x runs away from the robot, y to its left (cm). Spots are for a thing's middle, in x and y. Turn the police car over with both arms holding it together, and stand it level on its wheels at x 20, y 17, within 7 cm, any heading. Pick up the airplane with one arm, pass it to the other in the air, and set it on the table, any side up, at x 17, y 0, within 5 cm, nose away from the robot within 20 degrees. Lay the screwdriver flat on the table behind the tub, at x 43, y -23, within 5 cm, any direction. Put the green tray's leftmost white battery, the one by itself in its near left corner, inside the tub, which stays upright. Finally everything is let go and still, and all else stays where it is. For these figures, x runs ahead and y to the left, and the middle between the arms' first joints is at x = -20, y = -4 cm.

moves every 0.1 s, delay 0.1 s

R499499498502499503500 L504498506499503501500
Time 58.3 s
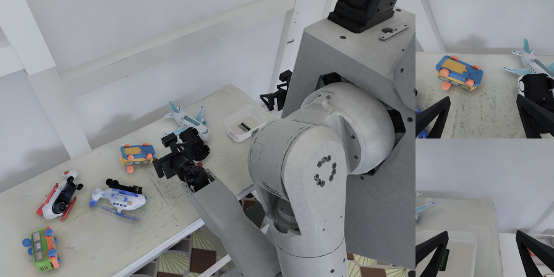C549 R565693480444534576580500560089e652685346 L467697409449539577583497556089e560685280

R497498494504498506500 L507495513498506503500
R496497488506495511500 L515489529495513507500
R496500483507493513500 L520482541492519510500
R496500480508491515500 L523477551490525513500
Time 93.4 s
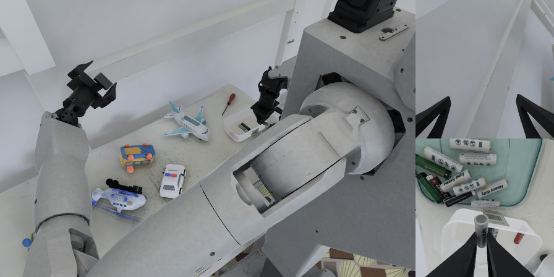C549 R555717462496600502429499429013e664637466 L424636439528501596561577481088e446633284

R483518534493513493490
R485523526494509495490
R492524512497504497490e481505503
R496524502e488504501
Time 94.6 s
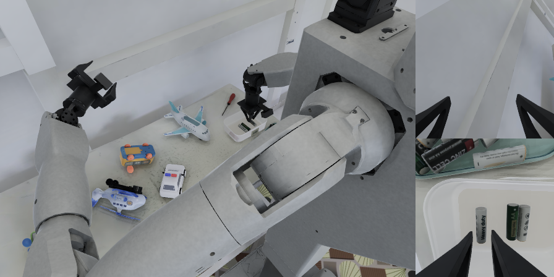C549 R550729475506600493418501442025e650640470 L424636439528501596561577481088e446633284

hold
hold
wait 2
R500496500 L505504502499498497500
R500491500 L510509505498496494500
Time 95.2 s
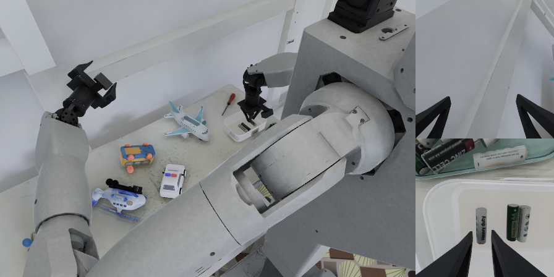C549 R549729475506600494418501443025e650640470 L424636439528501596561577482088e446633284

R499478499 L524519511496492487500
R498468500 L536530515494489482500
R488463497503500506540 L549540518492488477483
R477461493505499511540 L554544520491487475483
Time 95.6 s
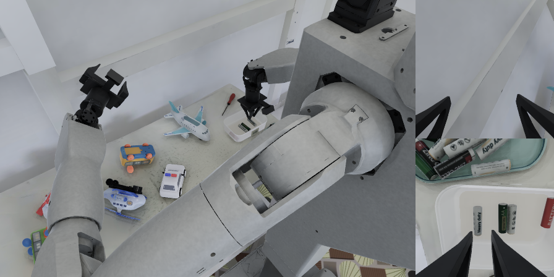C549 R548721473505600494418500442032e651637471 L431643444513503599577563488084e448637284

R464470480507497518533 L555542522489487474492
R455479472510496522513 L555540523489487474500
R450489464511496524505 L552536522489488476500e531551525
R471498471505497514500 L536523515492493485500e524537518
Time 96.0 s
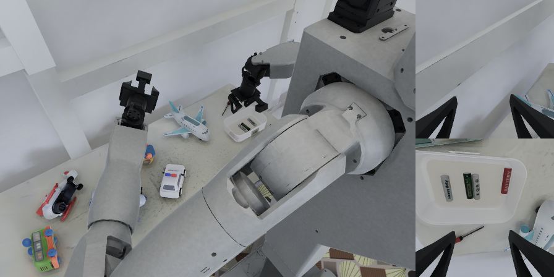C549 R532708469478597508422487439070e652637471 L450660452497517598595531498071e456651289

R468499470504496515500 L533524514492493485500e525535520
R478498485504498510500 L524519510493493488500
R470500481506498513500 L529520513492493487500
R479501485504499509500 L526517511493495490500
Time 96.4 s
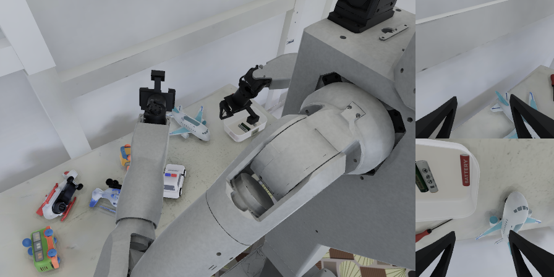C549 R521706461459590515427478435070e650642469 L461669457490530595599513506071e465664297

R468502476504497514500 L535526517489493486500
R468507477505497513500 L535529520488492485500
R468512481505498512500e484525486 L536530524487491485500e538533543
R480513487501499505500e488519489 L527520522492495490500e526522534
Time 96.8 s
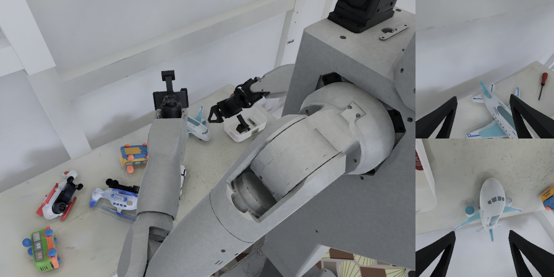C549 R508706455443579521434470431070e646647466 L471678461487545588599498515071e474673306

R489512493 L517512517496498494500e512510522
R495505499 L503504507
R499501503 L493500501
L494500499
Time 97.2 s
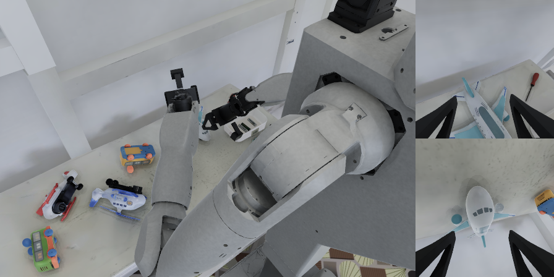C549 R503710451440578520436468430070e642652464 L479683467489551585598491518071e480678314

L497501499
L497501499
L497501499
L498501499
hold
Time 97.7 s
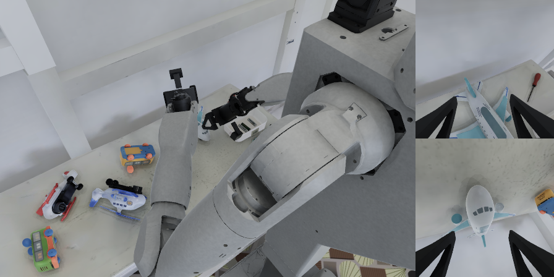C549 R503710451440578520436468430070e642652464 L478683467489551585598491518071e479678314

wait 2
R499503500
R499506501
R495512502
R492517502
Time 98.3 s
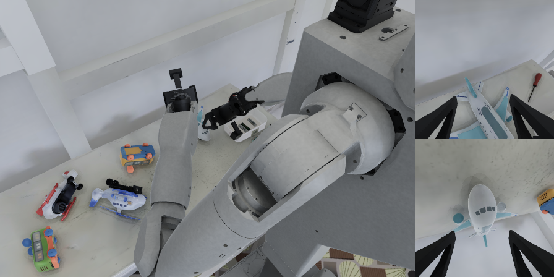C549 R503711453441578521435469431070e642652463 L478683467488551585598492518071e479678314

R488522501
R485526498
R486525499
R487521500
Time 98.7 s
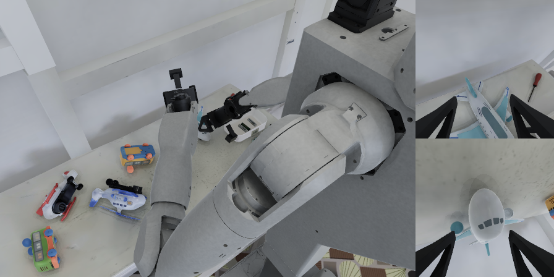C549 R499718455441578521435469431070e638655462 L478683467488551585598492518071e479678314

R490514499
R493510498
R497506497500500500470
R499504496500500500470
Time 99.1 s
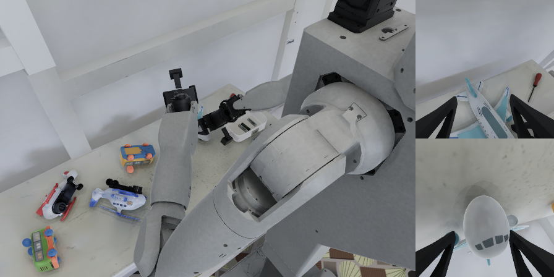C549 R495722456441578521435469431065e634657461 L478683467488551585598492518071e479678314

R501504497500500500482
R501503497500499500489
R501503497500499500489
R501503498500500499489
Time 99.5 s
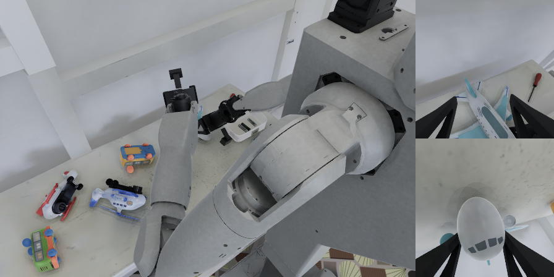C549 R495722456440577521435469430052e633657461 L478683467488551585598492518071e479678314

R501503498
R501503497
R501502498
R501503498
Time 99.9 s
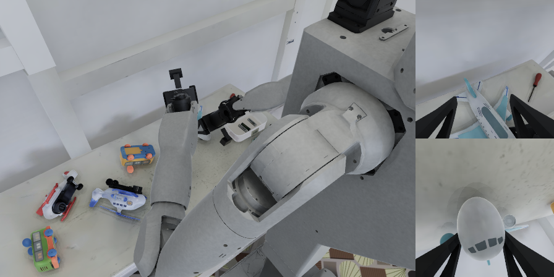C549 R495722456440577521435469431052e633657461 L478683467488551585598492518071e479678314

R501502499
R501498499
R501493499
R499484498502502501490
R496476499504504503490
R488470500510509506490
R482469502514513508490
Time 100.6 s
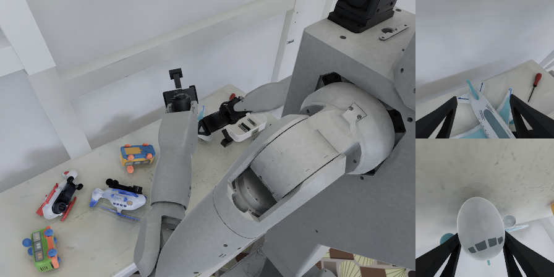C549 R496720455442577527432472433052e632658460 L478683467488551585598492518071e479678314

R476473500518517510490
R470478494520518512490
R469483495521519511490
R469487498520519510490
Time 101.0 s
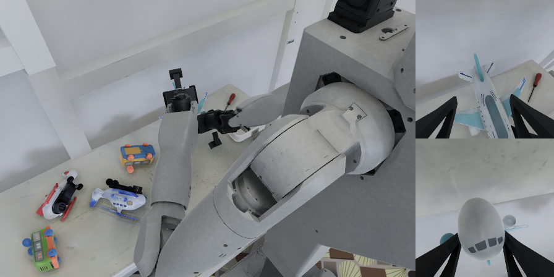C549 R490712458446558561418481446052e623663455 L478683467488551585598492518071e479678314

R471485503518517510490
R472483507516515509490
R478485506511510507490
R484488503507506505490e481506486
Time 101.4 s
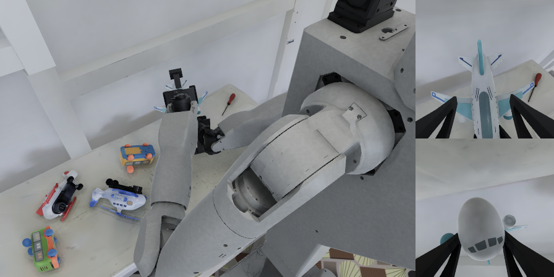C549 R482710459459536584409484462052e607670446 L478683467488551585598492518071e479678314

R491489502503502503490e492504492
R497493504
R500495505
R498491506
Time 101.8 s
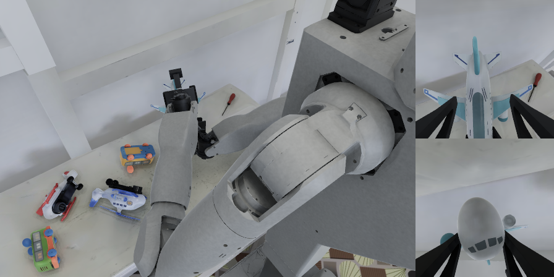C549 R479709458460532586408483464052e603672443 L478683467488551585598492518071e479678314

R497491505
R497491505
R497492505
R498493503
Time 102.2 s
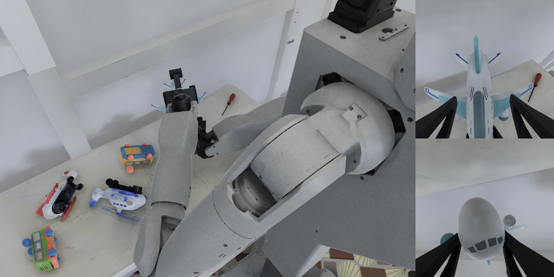C549 R479709458461532586408482465052e603671443 L478683467488551585598492518071e479678314

R499496502
hold
hold
hold
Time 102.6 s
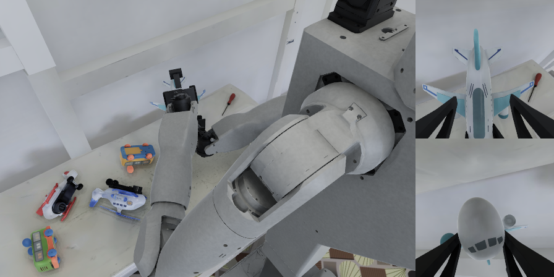C549 R479707459461531586408482465052e603671443 L477683467488551585598492519071e479678314

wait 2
L498501502
L497502505500499500500
L494507512500498499500
L493510518e496498516
L495512525500499499500e495497522
L493512527
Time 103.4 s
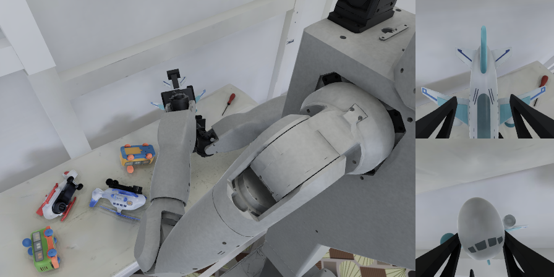C549 R479707459461531586408482465052e603671443 L475687471487552584598491520071e479678318

L492510527
L496509525
L501507518
L502504512
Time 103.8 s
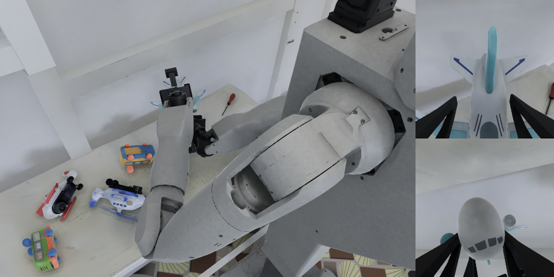C549 R479707459461531586408482465052e603671443 L472692480486552584597492522071e478677326

L501500506500500499460
L501500504500500499460
L502500502500500499470
L502500502501500500487e497498501
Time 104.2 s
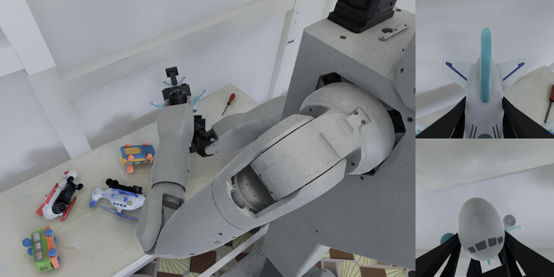C549 R478708459460531586408482464052e603671443 L472693482486552584597491521042e479678328

L502500501501500500487e496498501
L501499501500500500487
hold
hold
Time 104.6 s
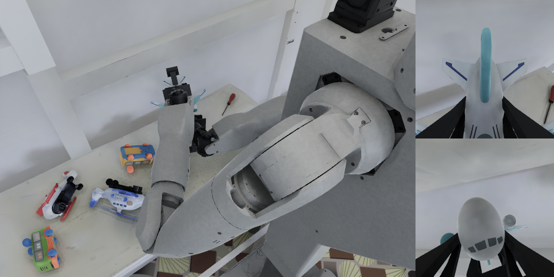C549 R479708460461531587408482464052e603671444 L473693482486552585597491521042e478677328

R500500499500501500525
R500500499500501500525
R501499495500500500518
R503500492 L500497501
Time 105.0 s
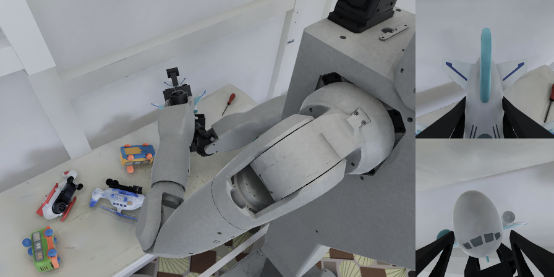C549 R478707460460530587408482465074e603671443 L473694482487553584597491521042e478677328

R509497484 L498496501
R513496476 L498497501
R523494476 L499497501
R534495482
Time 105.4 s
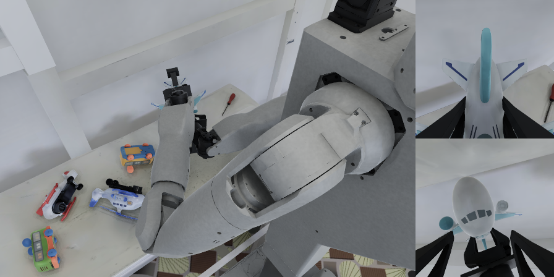C549 R480702453460529587409480464075e605671444 L473694482486553584597491521042e478677328

R551493500 L503500498500503501490
R562492514e561497513 L506501496500506502490e486491494
R572490525e574492515 L512503490499514505490e475483488
R580492528e581485515 L514504485498520507490
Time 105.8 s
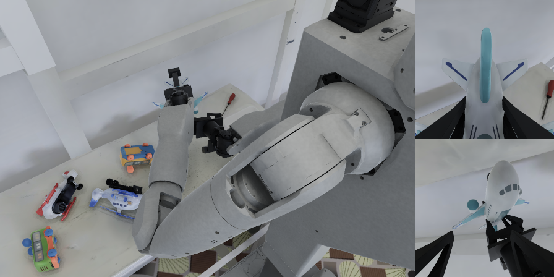C549 R497697453459529587409480464075e619670448 L476694481492553585599492514042e475675327

R585489529e586477516 L516504479497525509490
R589485531e593469515 L515504477497527511490
R590484532e593463512 L517504475497529512490
R591484532e594458509 L517504475498529511490
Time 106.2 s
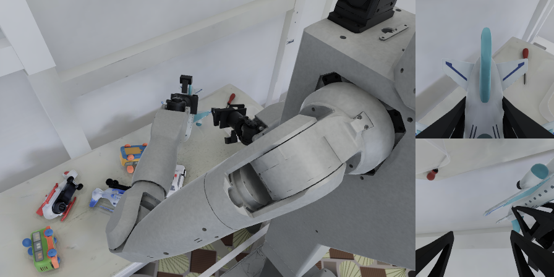C549 R518694461460530587409481464075e641665452 L487698473518557580597503476042e462665321

R579487526e580462505 L518503475498530511490
R567489522e568466503 L519504474497530511490
R548494515e547475501 L519504474497530511490e484479503
R529499508e527485499 L519503474498530511490e488483505
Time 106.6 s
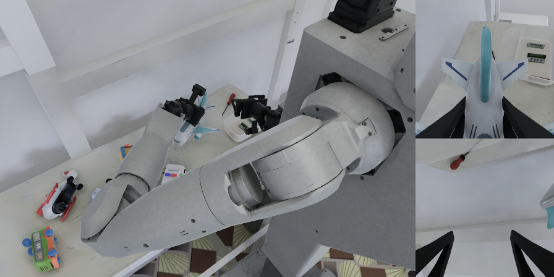C549 R537689468460529587409481464075e660657454 L497702461542564564575514436042e452654320

R512503502 L521506473498530510490
R500503496 L523508470497530510490
R500503497 L521508470498530510490
R501504498 L519506471498530510490
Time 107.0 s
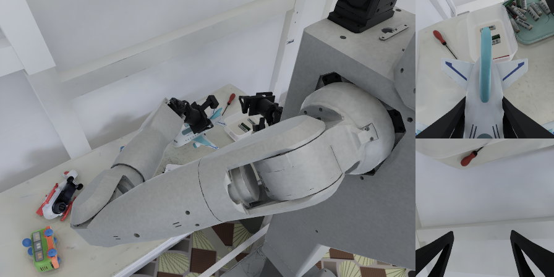C549 R542689470461529587408482465075e666653454 L507705448556573538537519409042e448648324

R501503498 L517505472498530510490
R501502499 L518506471498531510490
L520506471498531510490
L521506471497531510490e503501518
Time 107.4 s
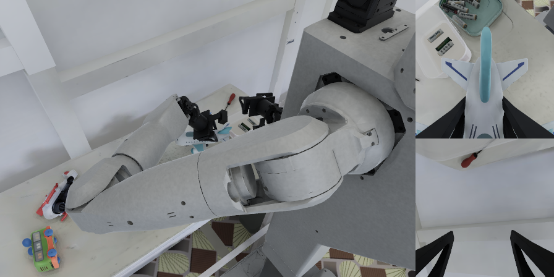C549 R542689469461530587408482465075e666653454 L513709433555583510491517402042e446644329

L520506471497531510490e505503518
L521508471498531509490
L519510470497530508490
L516510471497529508490
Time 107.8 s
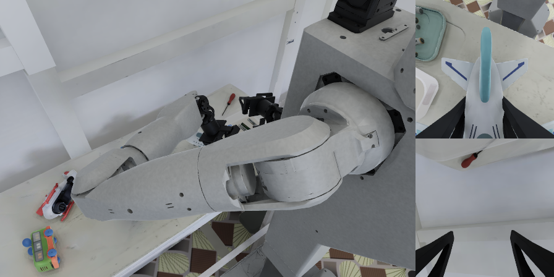C549 R542689469461530587408482465075e666653454 L520713420541590484447509415042e447644335

L512513480498522507490
L510516487499516505490
L506521493499509503490
L502523496499504501490
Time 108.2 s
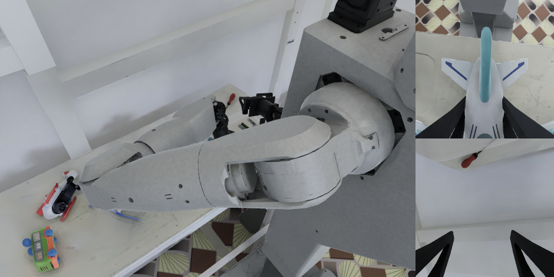C549 R542689469461530587408482465075e666653453 L524718412527592472424502435042e449645341

L500519499
L501514499
L502508499499499500522
L503503499500499500522
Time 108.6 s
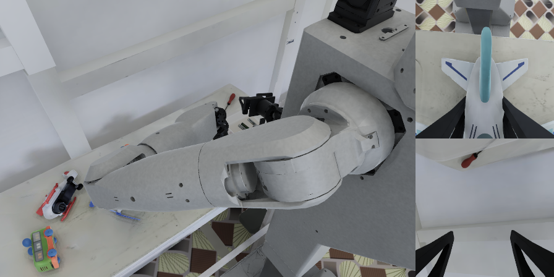C549 R542689469461530587408482465075e666653453 L523724411525592470423501436044e450647341

L503502499500499500516
L501503499e503505498
L501503499
L501504497
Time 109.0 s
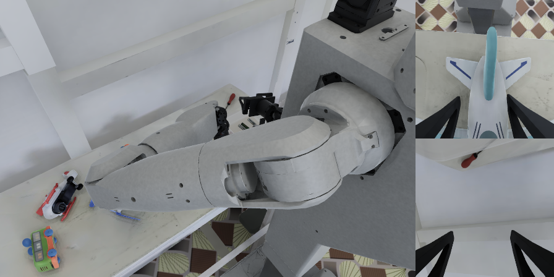C549 R542689469461530587408482465075e666653453 L524723412526592472423502436062e450647341

L501504496
L500502499
hold
hold
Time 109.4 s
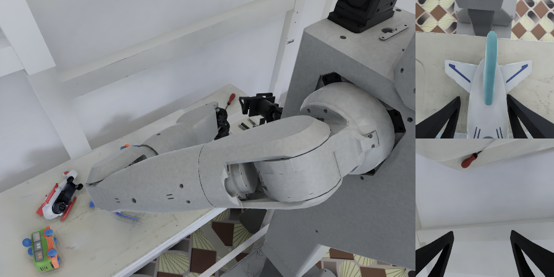C549 R542689469461530587408482465075e666653453 L524724411526592471423501436062e451648341

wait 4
L499495502
L498490503
L494477508
L491465512
L488459516
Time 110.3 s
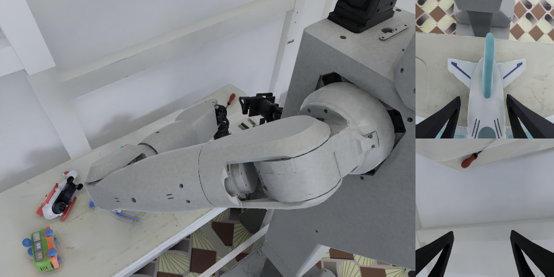C549 R542689469461530587408482465075e666653453 L524720412526592470423500436062e450646342

L486460515
L490472509e489476509
L494482505e490478508
L496490503
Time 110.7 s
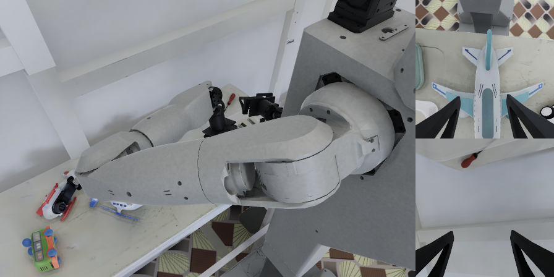C549 R542689469461530587408482465075e666653453 L520707417526592470423501436062e447640345

L498495502
hold
hold
hold
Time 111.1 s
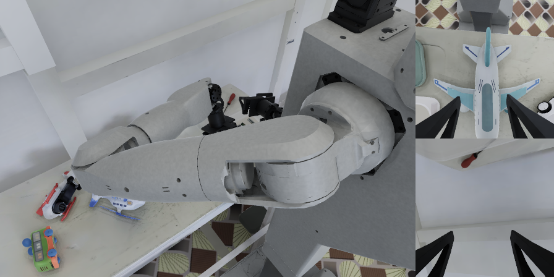C549 R542689469461530587408482465075e666653453 L519705418525592471423501436062e445637346

hold
hold
hold
hold
hold
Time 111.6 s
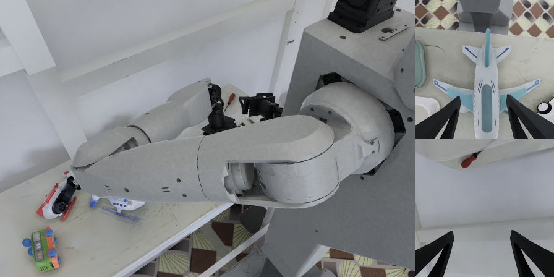C549 R542689469461530587408482465075e666653453 L519705418526592471423501436062e445637346

hold
hold
hold
hold
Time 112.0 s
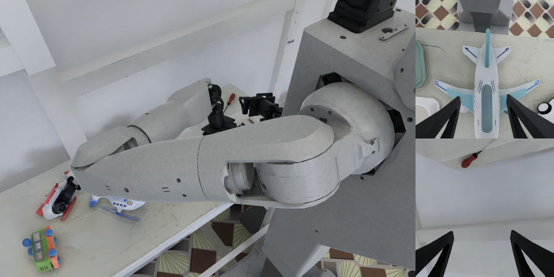C549 R542689469461530587408482465075e666653453 L519705418526592471423501436062e445637346

hold
hold
hold
hold
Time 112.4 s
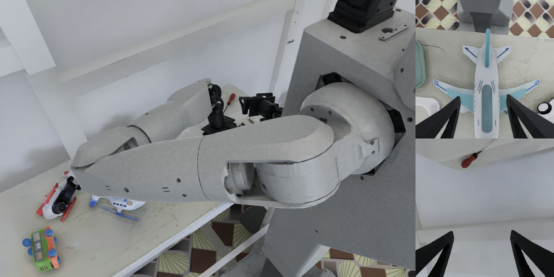C549 R542689469461530587408482465075e666653453 L519705418526592471423501436062e445637346

done
